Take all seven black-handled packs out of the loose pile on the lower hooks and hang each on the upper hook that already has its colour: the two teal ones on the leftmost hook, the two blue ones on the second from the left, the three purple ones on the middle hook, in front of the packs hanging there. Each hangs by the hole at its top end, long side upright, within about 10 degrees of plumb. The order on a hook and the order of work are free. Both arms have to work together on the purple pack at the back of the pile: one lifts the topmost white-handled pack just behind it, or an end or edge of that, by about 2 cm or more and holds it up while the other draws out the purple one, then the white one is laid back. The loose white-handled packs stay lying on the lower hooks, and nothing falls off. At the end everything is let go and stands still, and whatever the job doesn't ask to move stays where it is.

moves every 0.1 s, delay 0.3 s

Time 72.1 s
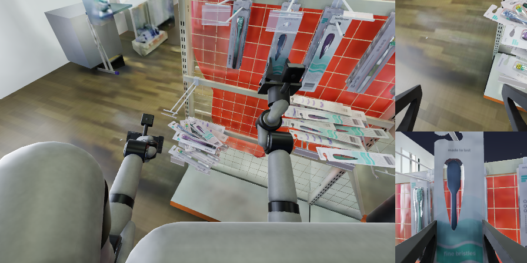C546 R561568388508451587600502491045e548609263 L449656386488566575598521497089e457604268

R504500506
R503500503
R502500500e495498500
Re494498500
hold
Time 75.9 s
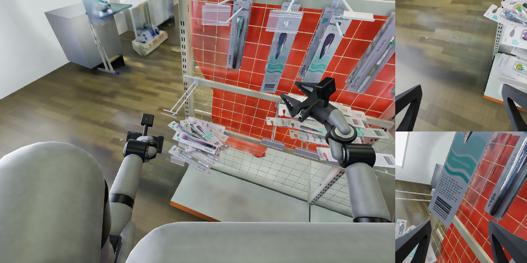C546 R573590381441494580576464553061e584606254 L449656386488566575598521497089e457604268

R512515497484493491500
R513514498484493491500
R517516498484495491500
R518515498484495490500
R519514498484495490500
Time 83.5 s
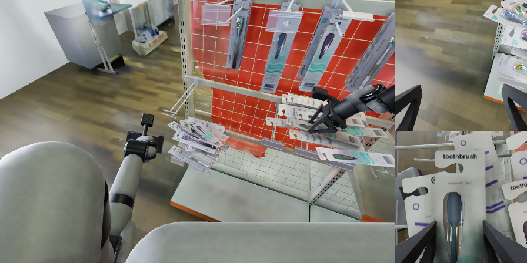C546 R599623370448584513541511590046e614564274 L449656386488566575598521497089e457604268

R500497500
R499498499
R499498500
R500497500
R500498500
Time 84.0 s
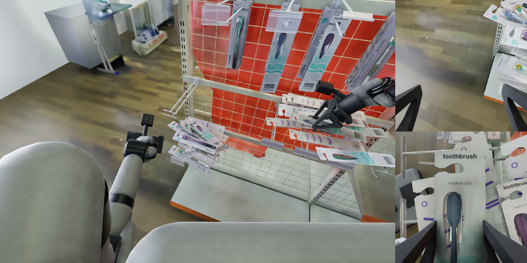C546 R600617370448584515542510590045e616562273 L449656386488566575598521497089e457604268

hold
hold
R500498500
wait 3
R493485508506502504500
R487472516513505508500
R486468517516506509500
R488472511515506509500
R488477505513505510500
R488478503514505511500
R488478502515505510500
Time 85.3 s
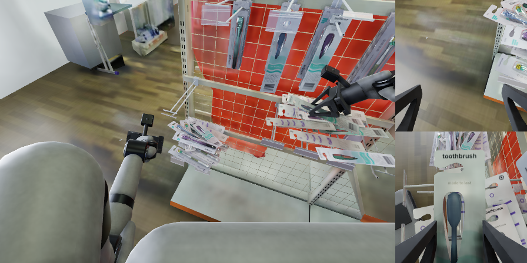C546 R595605376440573533547499588045e617564269 L449656386488566575598521497089e457604268

R487479500515505511500
R485481499514505512500
R486482498515505512500
R485483498515506511500
R486484497515507511500
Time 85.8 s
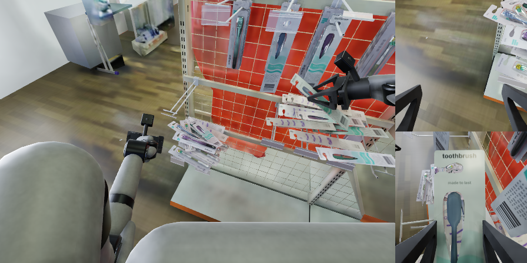C546 R590593378434553553556487582045e617572261 L449656386488566575598521497089e457604268

R485485497515507512500
R486486497515507512500
R485487496516507512500
R485487496516508512500
R485490497515509511500
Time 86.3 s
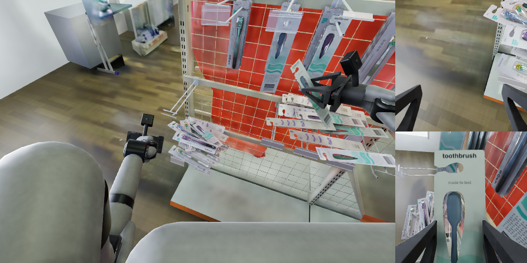C546 R582583377434521572568479570045e609588253 L449656386488566575598521497089e457604268

R483492497514510511500
R483491496514510511500
R482490496514511510500
R482490497513512510500
R481489497513512510500
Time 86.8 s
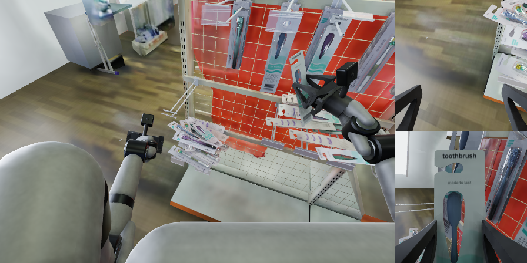C546 R574578375444488582582478553045e596600248 L449656386488566575598521497089e457604268

R480488497512513510500
R479487497511514511500
R478483497509516510500
R478480497508517510500
R478474496506517509500
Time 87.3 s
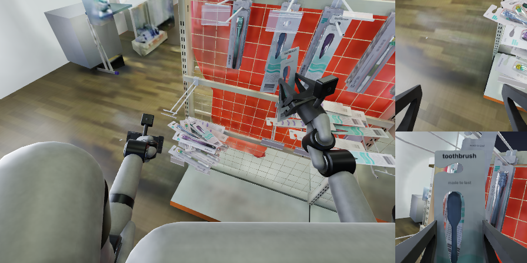C546 R564574374466463587594484530045e581608246 L449656386488566575598521497089e457604268

R479471496503518509500
R492470499501511506500
R503469502501503502500e474500508
R508474503e476500506
R503482502
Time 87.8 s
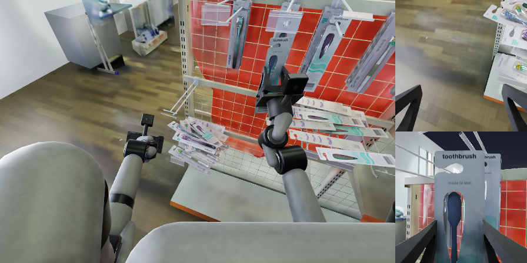C546 R552565373498453588600498502045e565612249 L448656386488566575598521497089e457604268

R501494501
R500496500
R500497499
R499498500
R499497500
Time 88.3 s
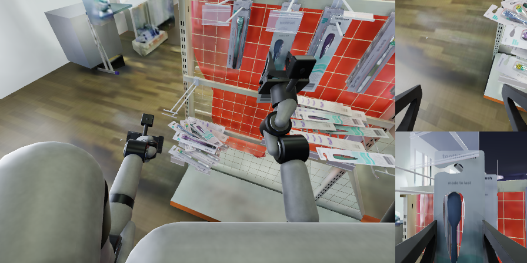C546 R553557374499452588600499500045e558612252 L449656386488566575598521497089e457604268

R500498500
hold
hold
hold
hold
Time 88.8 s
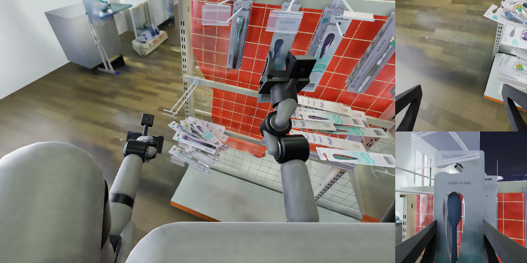C546 R553557374499452588600499500045e558612252 L449656386488566575598521497089e457604268

hold
R499497502501501501500
R499495503
R499496506
R501499508e487498506
R501501506e485498504
R504501505
R505504506
R504503506
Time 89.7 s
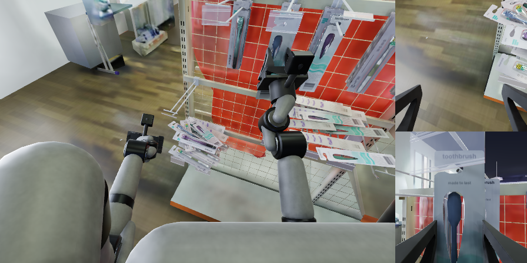C546 R553555376500451587600499500045e556612254 L449656386488566575598521497089e457604268

R501500503
R501498501
hold
hold
hold
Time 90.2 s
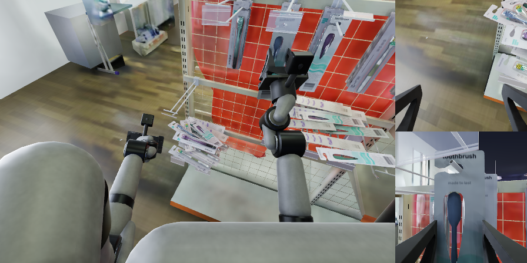C546 R554556378500452588600499499045e553612255 L449656386488566575598521497089e457604268

hold
hold
hold
hold
R503501504501501500500
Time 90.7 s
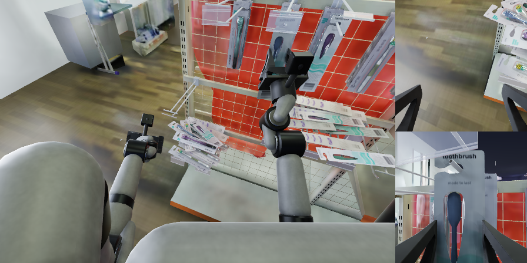C546 R554557378500452588600499499045e553612255 L449656386488566575598521497089e457604268

R506503509501502500500
R507503511500503501500
R506499509
R505499508500503500500
R505500507e489497506
R504500506500503500500e487497506
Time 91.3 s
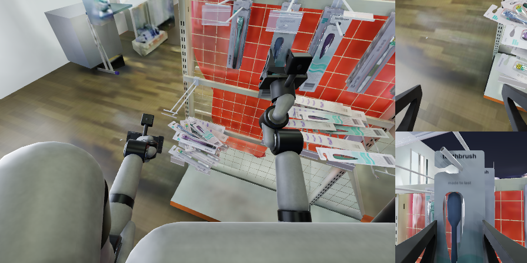C546 R556558381502451587600499497045e553611258 L449656386488566575598521497089e457604268

R504499506
R504502506500502500500
R503499504
R501498502
Re494498500
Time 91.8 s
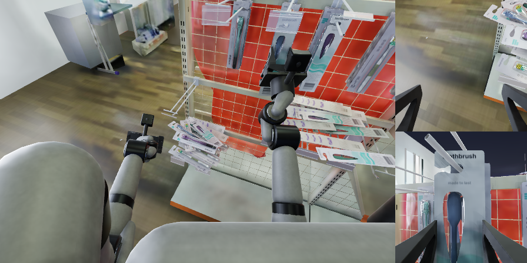C546 R559559385506451587600500494045e550610261 L449656386488566575598521497089e457604268

Re495499500
hold
hold
hold
R499500499500501499517
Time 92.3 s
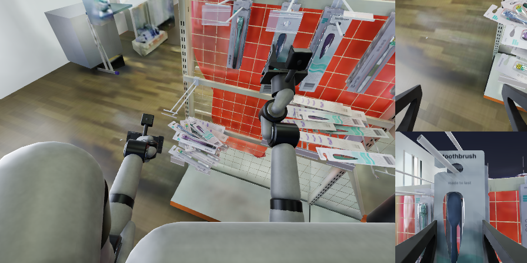C546 R559557386507450586600501493045e548609263 L449656386488566575598521497089e457604268

R499500499500501500517
R500500500500500500512
hold
hold
hold
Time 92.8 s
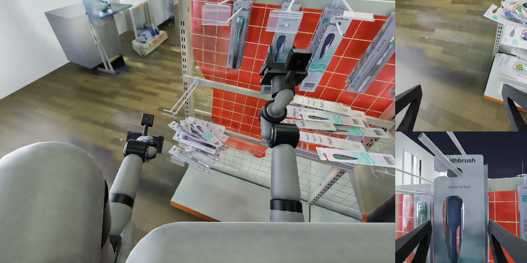C546 R559558385507450586600500492060e548610262 L449656386488566575598521497089e457604268

hold
R497503486505495498500
R494508472510490497500
R496512477506492497500
R504512491501492492500
R510505499500488488500
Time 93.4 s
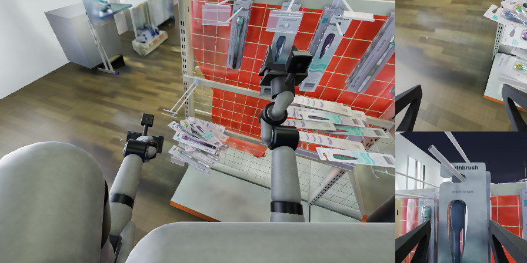C546 R558558382502445583600499497061e550610261 L449656386488566575598521497089e457604268

R515507500498487485500
R510510500497486485500 Le506501499
R510512500496487485500 Le507502499
R511512499494488485500
R511512498492488486500
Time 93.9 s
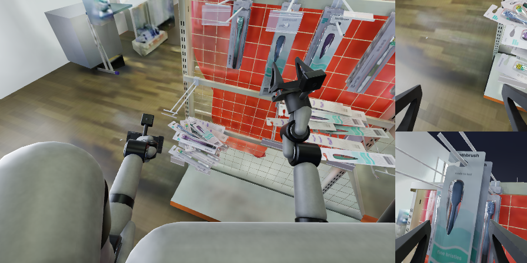C546 R561564378480445581598484513061e559612255 L449656386488566575598521497089e457604268

R512515498491489486500
R511517498489490487500
R511518498487491487500
R511517497487491488500
R511516497486492488500
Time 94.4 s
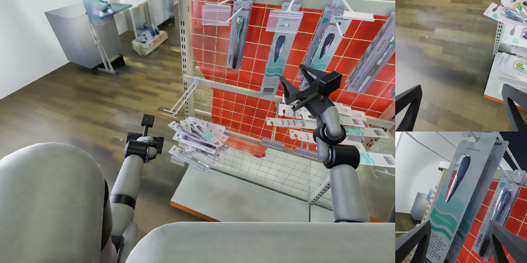C546 R567571377451463579586463536061e575609253 L449657385488566574598521497089e458605268

R511516498485493488500
R511516498485493488500
R511515498486493488500
R512515499486494488500
R514517500484495488500
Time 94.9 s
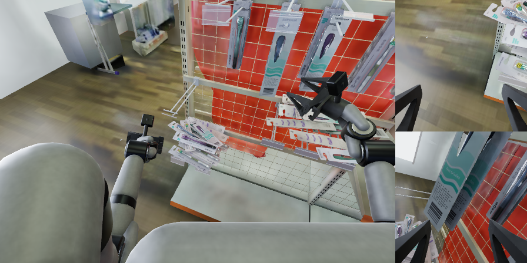C546 R574584375434498575569458559061e590603251 L449657385488566574598521497089e459605268

R515517500484495488500
R517515501486496487500 L500499495
R518516502486496486500 L500499490
R517517502486496486500 L499501486
R517517501486495486500 L498502485e502505485
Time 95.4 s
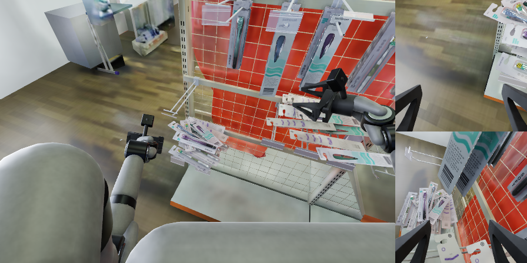C546 R579593374429530564553463576061e601595254 L449656385488566575598521497089e459605267

R519516501486495485500 L497501485e502505486
R521514502487496485500 L499501486
R521512501488496485500 L500501487
R522513500488496484500 L499501487
R523513499487496484500 L498501486
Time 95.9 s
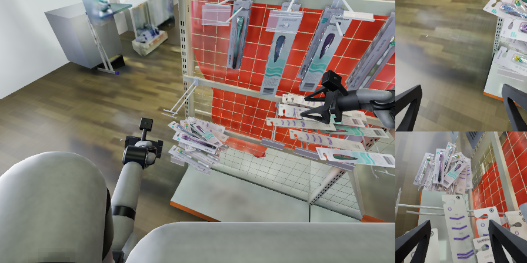C546 R588603375436560547538472588061e610583260 L449656379488565575598521497089e459608261

R524511498488496485500 L499501486
R524508497489496486500 L499501487
R521507496491496488500e505474512 L498501488
R515504496493496490500e504477510 L498500491
R514501497495497492500 L498500495
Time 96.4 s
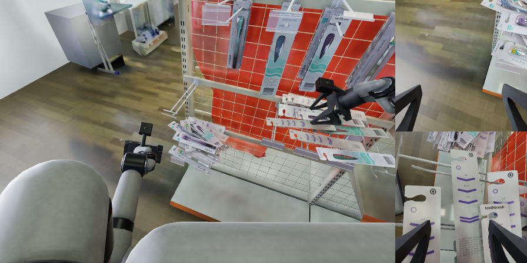C546 R598613374452584526525485596061e614571268 L449656373489565575598521497089e459609255

R512500497496498494500 L499500498
R509501496496498495500
R506503495496498496500e502485504
R506501496497498496500e503483504
R509497499498499496500
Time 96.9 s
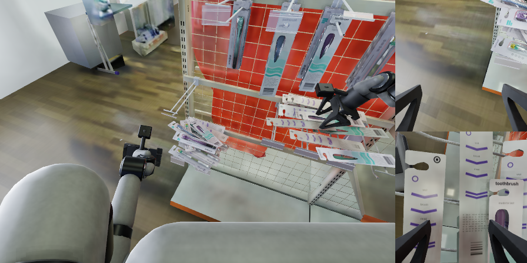C546 R605616371463592514519493598061e615564273 L449657371489566575598520497089e459610252

R509496500498499497500
R505498500498499498500
hold
Re501492501
R499498500e501492501
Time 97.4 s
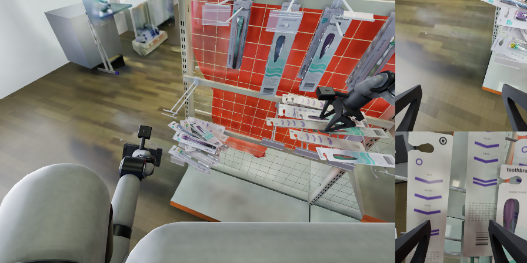C546 R609618369468595508516497599062e616559274 L449657371489566574598520496089e459610252

R500495501
R502495501
hold
hold
R499498500
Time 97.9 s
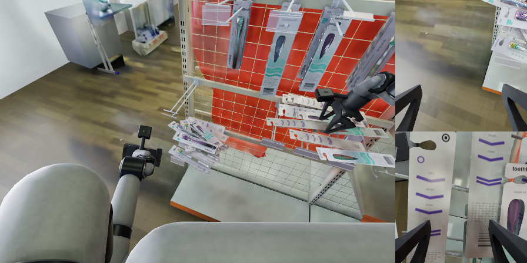C546 R608619369469595506515499599062e616558275 L449657371489566574598520497089e459610252

hold
hold
hold
hold
hold
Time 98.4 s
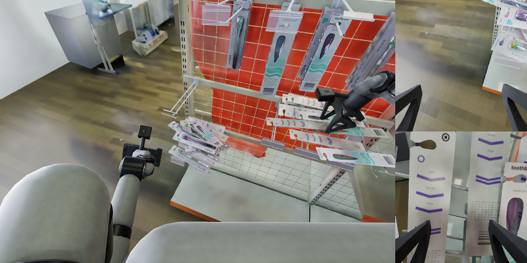C546 R609618369469595506515499599062e616558275 L449657371489566574598520497089e459610252

B501495499
B500490497
B500485496
B500482496
B500481496
B500481495
B500481495
B500481495
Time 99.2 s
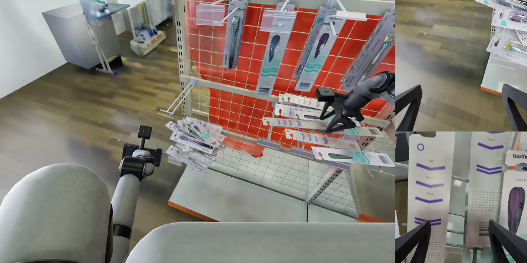C546 R608616369469595506515499599062e615556274 L448655370489566574598521497089e457608252

B500481496
B501481496
B501481496
B501481496
B500481495
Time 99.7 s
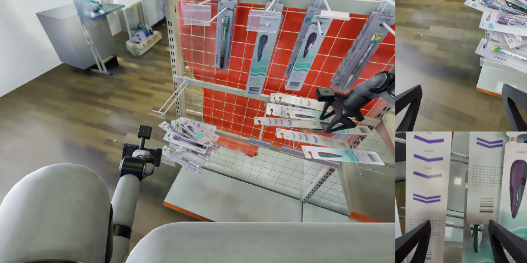C546 R605613369469595506516499599062e611553274 L445651371489566575598521496089e454604253

B500481495
B500481495
B500481496
B500481496
B500481496
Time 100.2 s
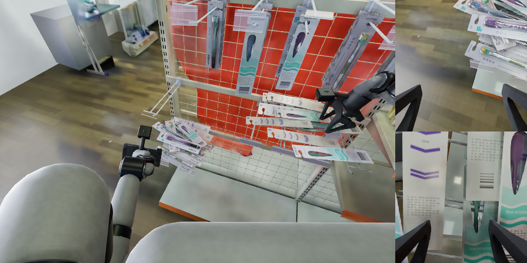C546 R610616367469595506517499599062e616555273 L450654371490566575598521495089e458607253

B500481496
B500481495
B500482495
B500482496
B500482496
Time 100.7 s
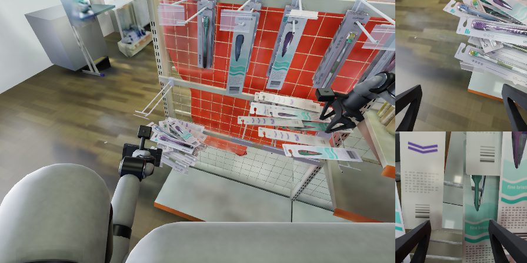C546 R609620369469595506516499599062e616560274 L449659371489566575598521496089e458612253

B501481496
B501481495
B501481495
B500481495
B500481496
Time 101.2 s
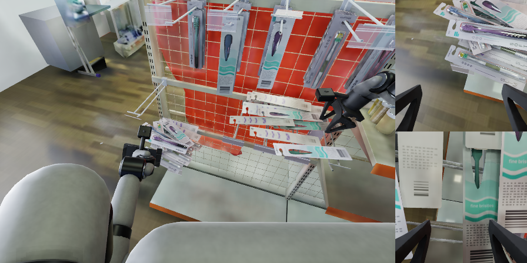C545 R613615370469595506516499599062e620554276 L453653373489566574598521496089e462606254

B500481496
B500481496
B500486497
B500491498
hold
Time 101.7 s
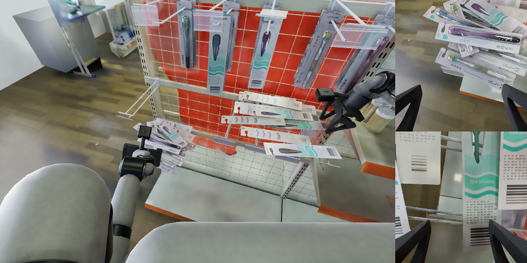C546 R609616369469595506516499599062e615555275 L449654371489566574598521496089e458607253

hold
hold
hold
R498500508501500500507
R496501516501499500507
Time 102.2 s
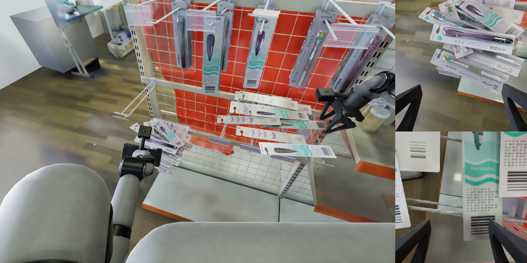C546 R609618369469595506516499599062e615558275 L449656372489566575598521496089e458609253

R494501520501499500505
R490501519
R493508511e490496515
R496512505e494495509
R499510502
R498509501
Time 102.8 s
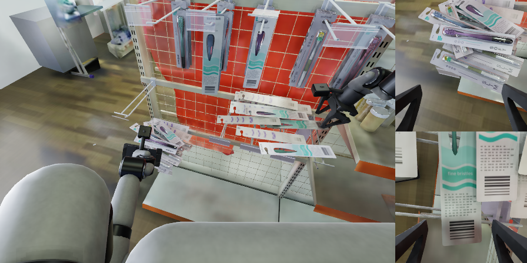C546 R608619376469595508516497599068e611559281 L449656372489566575598521496089e458609253

R498509500
R499509500
R500508500
R500509499
R499510499e498496503
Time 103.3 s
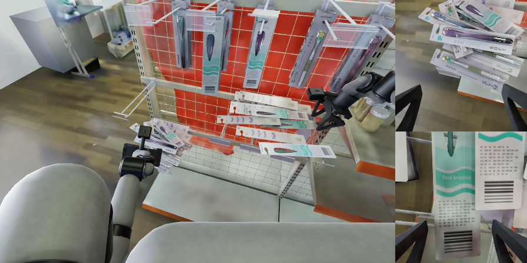C546 R607623377469595508516497599068e609559284 L449656372489566575598521496089e458609253

R500509499e498495503
R499503499
R498496502
R498497502
hold
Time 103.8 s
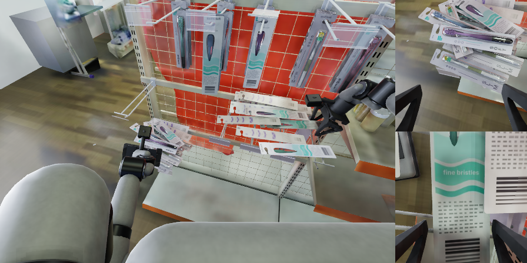C546 R608628376470595506516498599068e608559285 L449656372489566575598521496089e458609253

hold
R499499500501499501472
R499499500501499501472
R500499500500500500484
R500498500500500500495
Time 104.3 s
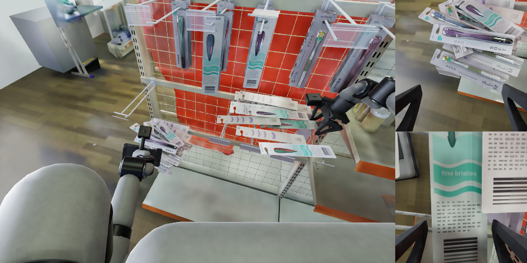C546 R607628377470595507515498599063e608559285 L449656372489566575598521496089e458609253

R501499500500500500495
R501500499500500500495
R501499500500500500505
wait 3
R499496495499503498500
R499493490499506496500
R507492487499506496500
R520493487499505496500
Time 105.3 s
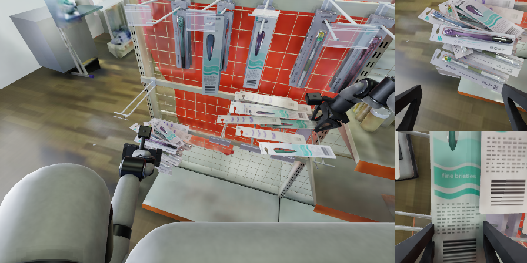C546 R607627377469595508515497599046e608558284 L449656372489566575598521496089e458609253

R528496486499505497500
R528496487499504498500
R527496489499502498500
R528495490
R524495491501502502500
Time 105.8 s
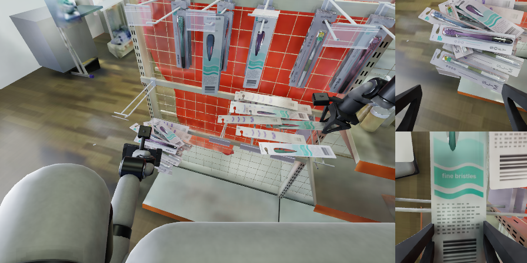C546 R613624372475596509523497597046e613554279 L449656372489566575598521496089e458609253

R518496490500503505500
R506495491502502510500
R496493493503502514500
R487493490505502513500
R480493487507502510500
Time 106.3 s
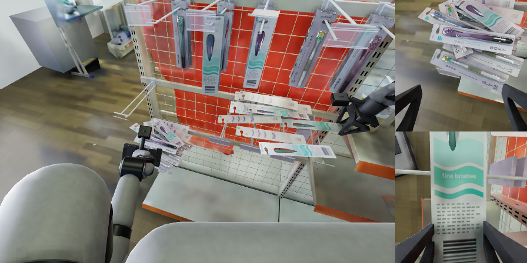C546 R623622368474596511526496596046e616553276 L449656372489566575598521496089e458609253

R473493483508501506500
R471494481508502503500
R477499482505501502500
R481500478505502502500
R478495477509503503500
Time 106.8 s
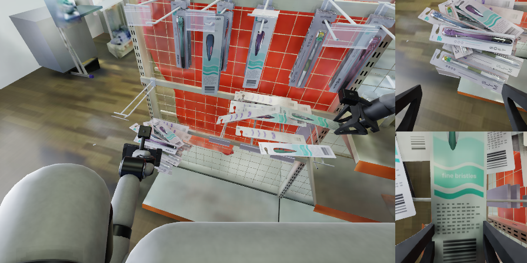C546 R615617365455586524530489595046e621548266 L449656372489566575598521496089e458609253

R476492476509501503500
R479492476509502502500
R478491476511503503500
R476491477510502504500
R487494485505501502500
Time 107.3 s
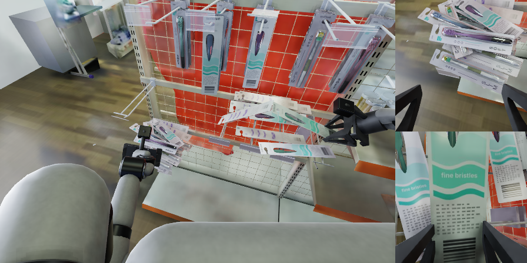C546 R601614355452578541535475590045e623532258 L449656372489566575598521496089e458609253

R489494488505501501500
R488494488506502501500
R486496486504501502500
R490496490504500501500
R492496492504500501500
